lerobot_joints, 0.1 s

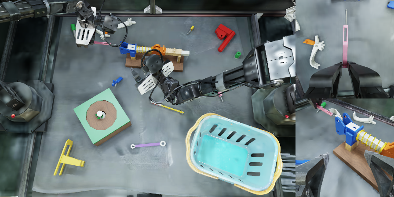R joints 0 28 23 70 -52 -39, 152 44 75, 72 60 -33, 65 -76 3, 61. L joints 45 5 25 0 60 50, 245 233 78, -1 1 -100, -100 9 1, 7. Camera -248 -5 862, 32 2 -95, 2 -100 -2
{"right_j1.pos": 0.5, "right_j2.pos": 28.3, "right_j3.pos": 23.1, "right_j4.pos": 70.2, "right_j5.pos": -51.8, "right_j6.pos": -39.5, "right_grip.pos": 99, "left_j1.pos": 45.1, "left_j2.pos": 4.7, "left_j3.pos": 25.0, "left_j4.pos": 0.1, "left_j5.pos": 60.2, "left_j6.pos": 49.5, "left_grip.pos": 12}

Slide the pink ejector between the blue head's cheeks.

{"right_j1.pos": 0.5, "right_j2.pos": 27.1, "right_j3.pos": 22.7, "right_j4.pos": 69.5, "right_j5.pos": -52.0, "right_j6.pos": -39.3, "right_grip.pos": 100, "left_j1.pos": 45.1, "left_j2.pos": 4.7, "left_j3.pos": 25.0, "left_j4.pos": 0.1, "left_j5.pos": 60.2, "left_j6.pos": 49.5, "left_grip.pos": 0}
